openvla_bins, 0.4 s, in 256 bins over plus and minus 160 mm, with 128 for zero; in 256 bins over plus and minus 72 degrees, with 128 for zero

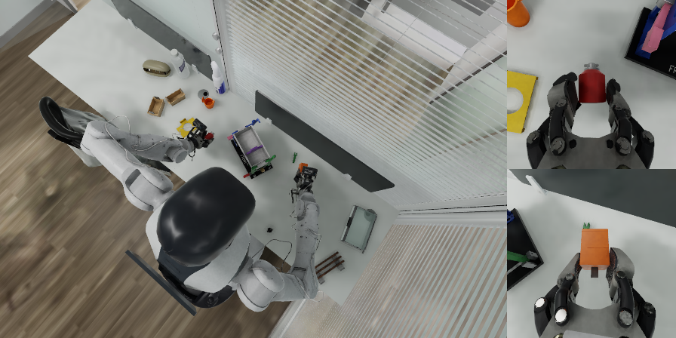R 264 11 1252, 6 -74 67, 97 19 13, 39. L -250 -177 1302, 52 -38 76, 77 60 -22, 41. Camera 1312, 1 -22 -98

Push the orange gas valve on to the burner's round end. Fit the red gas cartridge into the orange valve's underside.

108 117 99 124 96 132 0 178 152 68 91 146 125 0
